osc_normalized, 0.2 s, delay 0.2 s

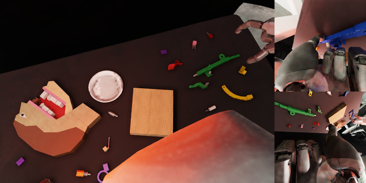R 416 -415 203, 10 41 -91, -97 24 0, 94, tips -68 -39 197, -71 -153 197, -28 -77 96, -8 -81 89, 9 -88 81. L 245 345 9, 1 -26 -97, 100 -7 3, 11, tips -48 83 191, -48 104 192, -29 79 95, -10 81 92, 9 87 82. Camera 186 62 801, 34 -14 -93, -37 -93 0

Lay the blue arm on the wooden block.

[0.000, 0.000, 0.000, 0.000, 0.000, 0.000, -1.00, 0.000, 0.000, 0.000, 0.000, 0.000, 0.000, 0.000, 0.000, 0.000, 0.000, 0.000, 0.000, 0.000, 0.000, 0.000, -0.007, 0.000, 0.061, 0.003, 0.013, 0.000, 1.00, 0.000, 0.000, 0.000, 0.000, 0.000, 0.000, 0.000, 0.000, 0.000, 0.000, 0.000, 0.000, 0.000, 0.000, 0.000]
